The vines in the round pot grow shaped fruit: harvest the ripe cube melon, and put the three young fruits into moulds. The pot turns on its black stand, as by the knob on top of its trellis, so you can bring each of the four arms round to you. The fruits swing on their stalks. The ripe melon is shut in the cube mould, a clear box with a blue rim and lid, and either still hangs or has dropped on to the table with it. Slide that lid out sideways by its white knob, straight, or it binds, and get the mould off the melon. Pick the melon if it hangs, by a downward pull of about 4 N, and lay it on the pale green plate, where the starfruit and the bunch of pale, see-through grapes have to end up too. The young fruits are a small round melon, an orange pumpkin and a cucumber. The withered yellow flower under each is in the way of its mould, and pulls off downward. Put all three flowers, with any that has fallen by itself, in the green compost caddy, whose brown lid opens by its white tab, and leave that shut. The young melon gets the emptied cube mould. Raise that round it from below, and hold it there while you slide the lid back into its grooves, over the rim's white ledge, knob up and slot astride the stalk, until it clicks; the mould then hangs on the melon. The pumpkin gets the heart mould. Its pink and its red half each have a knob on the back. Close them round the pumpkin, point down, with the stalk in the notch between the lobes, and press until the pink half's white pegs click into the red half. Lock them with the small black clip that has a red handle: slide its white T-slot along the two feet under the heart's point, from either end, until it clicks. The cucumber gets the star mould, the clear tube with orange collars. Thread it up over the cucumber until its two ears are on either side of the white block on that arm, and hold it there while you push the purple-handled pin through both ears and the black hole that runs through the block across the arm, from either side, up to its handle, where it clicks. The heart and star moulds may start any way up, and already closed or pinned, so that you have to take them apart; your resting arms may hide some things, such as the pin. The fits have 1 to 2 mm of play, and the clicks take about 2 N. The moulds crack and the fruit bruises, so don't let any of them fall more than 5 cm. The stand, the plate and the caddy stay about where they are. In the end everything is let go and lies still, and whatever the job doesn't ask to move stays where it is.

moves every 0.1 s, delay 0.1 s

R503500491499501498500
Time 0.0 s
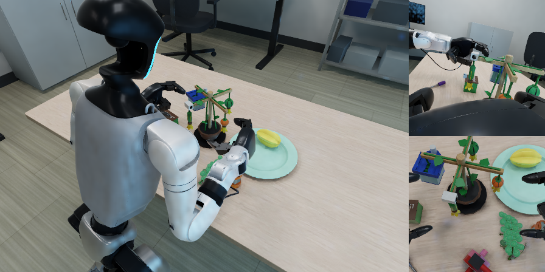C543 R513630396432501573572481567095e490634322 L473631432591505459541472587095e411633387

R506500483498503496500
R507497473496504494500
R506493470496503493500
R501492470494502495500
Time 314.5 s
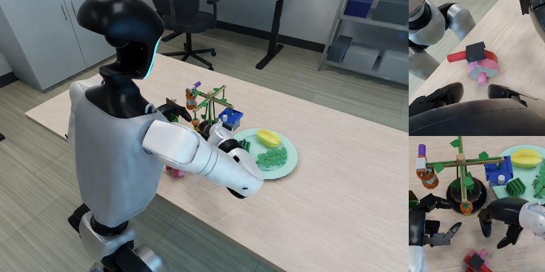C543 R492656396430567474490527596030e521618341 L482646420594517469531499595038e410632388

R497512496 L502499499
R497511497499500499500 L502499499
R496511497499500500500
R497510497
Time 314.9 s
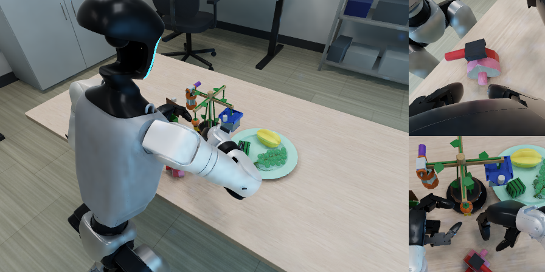C543 R491659395431567472488528595030e520619341 L482645420594517469531499595038e410633388

R498508497
R499506498
R499504498
R500504498
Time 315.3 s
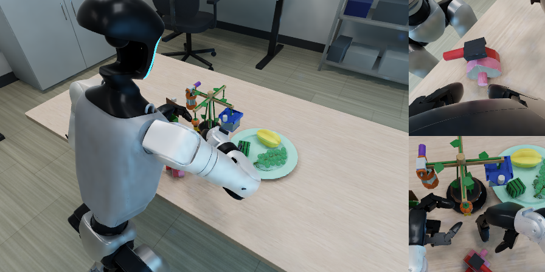C543 R490660395431567471488528595030e520619341 L482645420594517469532499595038e410633388

R500504498
R500504498
R500504498
R500504498
R500504498
R500503499
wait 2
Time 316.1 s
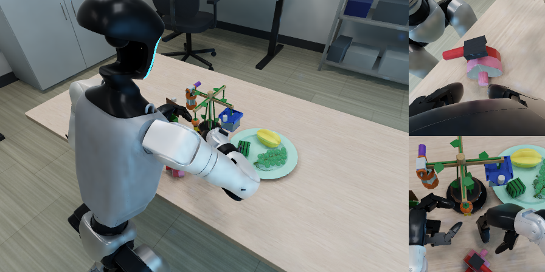C543 R490661394431566471488529595030e519620341 L482645420594517469532499595038e411633388

hold
R495505498 L506501498
R492508496 L511502496
R490510495 L514503495
R494507496 L508504496
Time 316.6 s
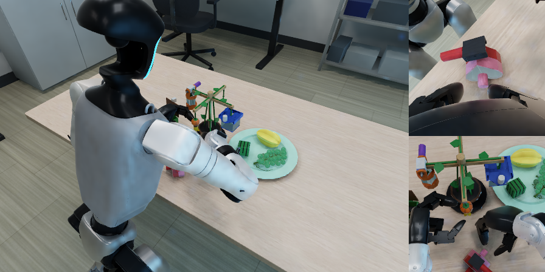C543 R488663394431566472489528595030e518621341 L485645420594516469531498595038e412633388

R494505497 L506503496
R494505498 L506503497
R493506497 L508503497
R493507497 L508503497
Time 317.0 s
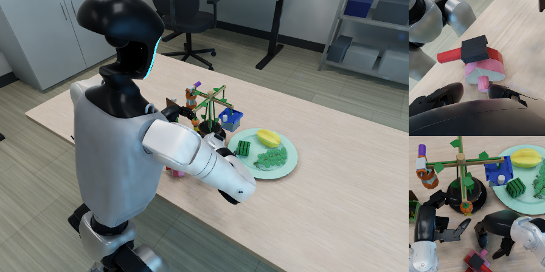C543 R486665393431567472489528595030e517622340 L488646419594516469531499595038e415634388

R494507496 L507503496
R494507496 L506503496
R496504497 L504502497
R498503498 L502501499
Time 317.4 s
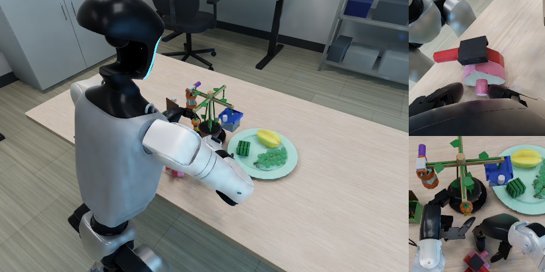C543 R485667392431567472489528595030e516623340 L490646418594517469531499595038e417635388

R499502498
R498501498
R498501498
R498501498
R498501499
R498501498
R498501498
R499500498
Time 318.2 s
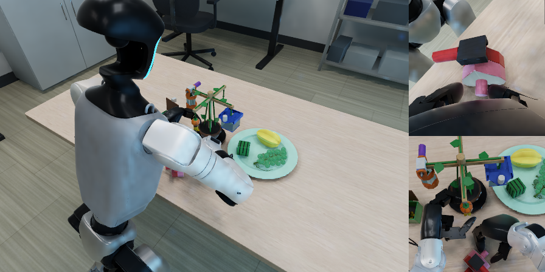C543 R484667392431567472489528595030e516623340 L490647418594517469531499595038e417635388

hold
hold
hold
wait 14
R500500500500499500468 L500500500500500500460
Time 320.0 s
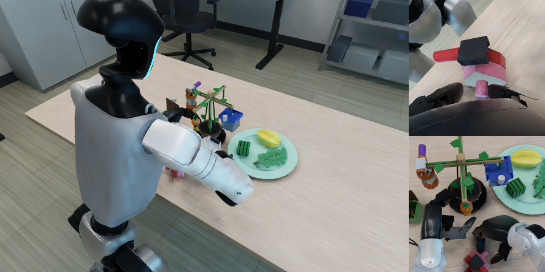C543 R484667392431567472489529595030e516623340 L491647417594517469532499595038e417635388

R500501500500499500468 L500500500500500500460
R500500501500500500478 L500500500500500500473
R500500501500500500491 L500500500500500500491
R500500501500500500491 L500500500500500500491
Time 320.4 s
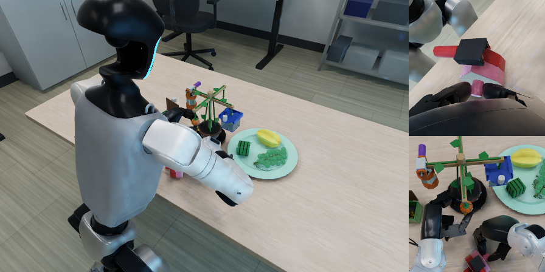C543 R484667391431566471488529595012e516623340 L491647417594517469532499595013e417635388

R500500501500500500491 L500500500500500500491
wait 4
R500498501 L500507499
R501495501 L501514499
R501491501 L487514506500498502491
R501487501 L472510513500497504491
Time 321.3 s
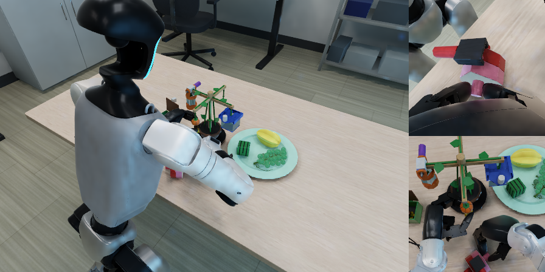C543 R484667391431566470488530595012e516623340 L490649417593517469532499595013e417635388

R501489502 L475503512501497503491
R507490501503502500492 L477491515501495504491
R512491500505504500492 L474485517501492508491
R510493500505504501492 L477488514501493508491
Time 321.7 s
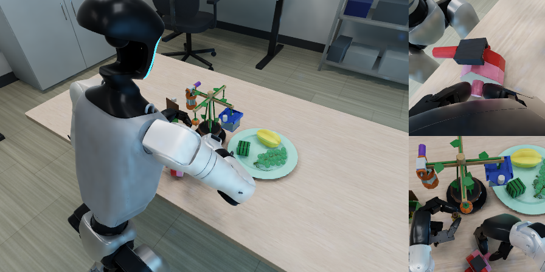C543 R485664391431567472489529595012e517622339 L482650421593523473528501596013e412633387

R514494500507505502492 L475490516501491510491
R521495499509507502492 L470492519501489512491
R519496499507506501492 L474494517501491510491
R519494502509506502492 L476499521500489510491
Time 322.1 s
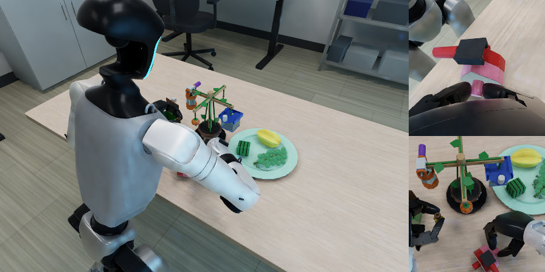C543 R491663389429568480495524597012e519620333 L474646426592534482519503598013e409632389

R523495500510507502492 L477504528500487512491
R521496499508506501492 L480504525500489510491
R520495501508506501492 L483507528499488509491
R520495501508506502492 L484512533497487509491
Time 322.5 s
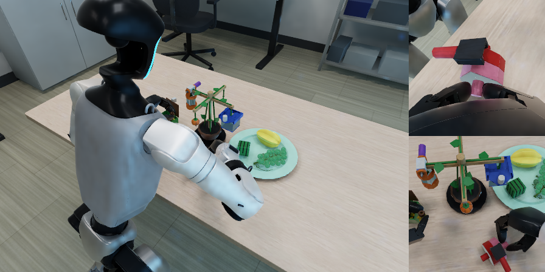C543 R498663388427568491502515599012e519618328 L468647433590543492507505600013e410632392

R521496498507506501492 L485512533497487508491
R523495499509507501492 L484518531495487508491
R526495499510508502492 L485522532495486507491
R522496499508507502492 L488518526496489506491
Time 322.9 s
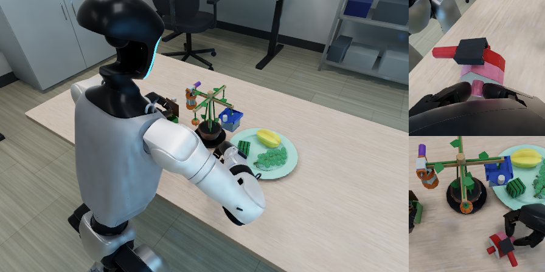C543 R504663387426567501508508599012e519617324 L465651443586550501493509599013e414633396

R523495499508507501492 L490522515498493504491
R523495498509507501492 L493523507500496502491
R523495498508507501492 L496521505
R521495499507506501492 L497512503
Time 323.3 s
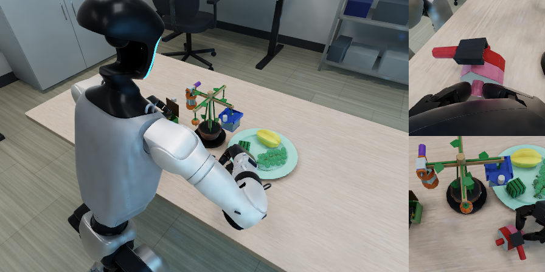C543 R511662386425565512516501599012e519615321 L463659448584553506486513598013e417633397

R519495499506506501492 L496504503
R518496498506506501492 L496501502
R516496499506505501492 L496501502
R514496499505504500492 L497500502
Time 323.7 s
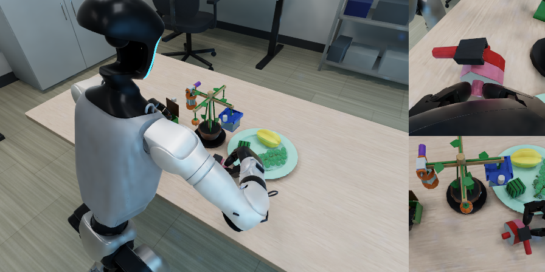C543 R516662385425563519521495598012e519615320 L463661448584553506485512598013e417633396

R510496500503503500492 L497500503
R509496499503503500492 L497500502
R511496499503504500492 L497500503
R513496499504504500492 L497500503
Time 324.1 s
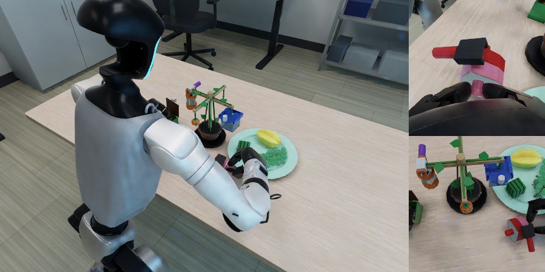C543 R519662385425562523523492597012e519615320 L463661448584553506485512598013e417633396

R511496499503504500492 L497500503
R508497499503503500492 L497499503
R505497500 L497499503
R505497500 L497499503
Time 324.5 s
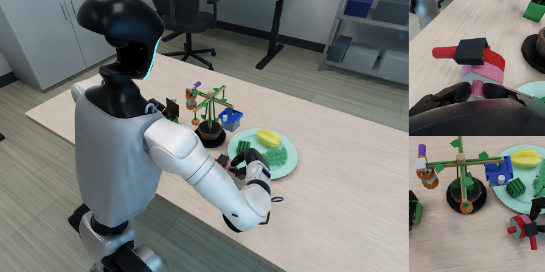C543 R521662385426562526526490596012e518615319 L463661448584553506485513598013e417633396

R504497501 L497499503
R503497501 L497499503
R503497501 L497499502
R503497501 L498499502
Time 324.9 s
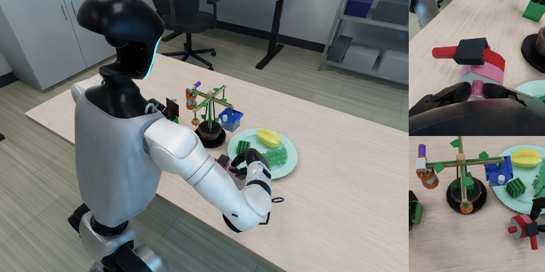C543 R521662385426562526526490596012e518615319 L463661448584554506485512598013e417633396

R503497501 L498500502
R503497501 L498500501
R503497501 L498500501
R503497501
R502497500
R502498500
hold
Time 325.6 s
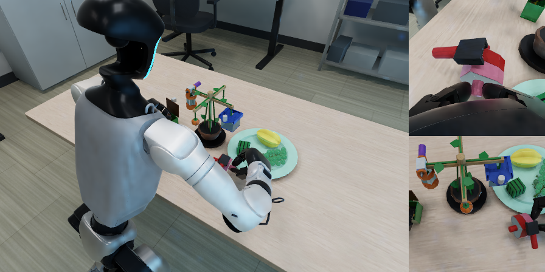C543 R522661385426561528527489596012e518615319 L463661448584554507485512598013e417633396

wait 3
L500500500500500500524
L500500500500500500524
L500500500500500500519
L500500500500500500513
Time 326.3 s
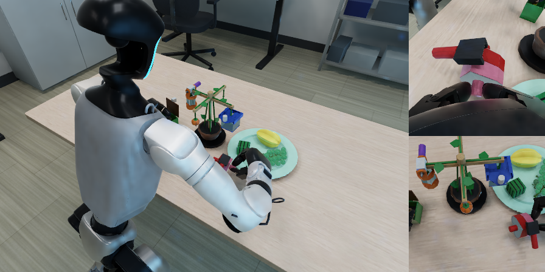C543 R522661385426561528527489596012e518615319 L463661448584554507484512598020e417633396

L500500500500500500509
L500500500500500500507
L500500500500500500506
L500500500500500500506
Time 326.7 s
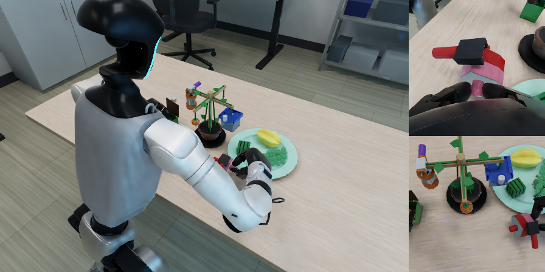C543 R522661385426561528527489596012e518615319 L463661448584554507484511598026e417633396

L500500500500500500505
L500500500500500500505
L500500500500500500505
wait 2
L500495500
L500491500
L500480500
L501472499500501499500
L495462497501506495515
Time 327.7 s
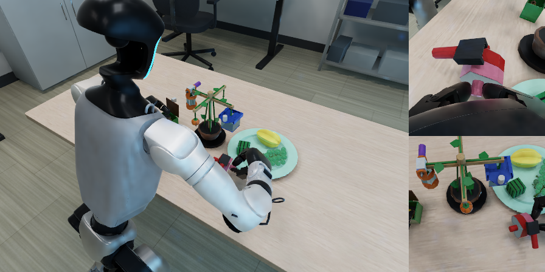C543 R522661385426561528527489596012e518615319 L462657449584554508484511598027e416633397

L489457494501510491515
L493460496503514490525
L502465499503516489521
L509474505504518490529
